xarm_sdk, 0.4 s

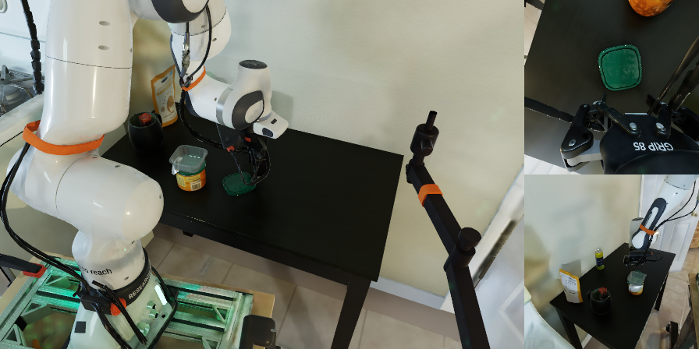R 485 -156 26, 0 0 -100, 91 42 0, 87. Camera -369 -355 792, 73 15 -66, 21 -98 1
arm.set_servo_cartesian([484.5, -156.1, 25.8, -179.9, 0.0, 115.1])
arm.set_gripper_position(848)

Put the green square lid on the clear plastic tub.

arm.set_servo_cartesian([484.8, -157.3, 23.7, -179.6, -0.4, 115.1])
arm.set_gripper_position(850)
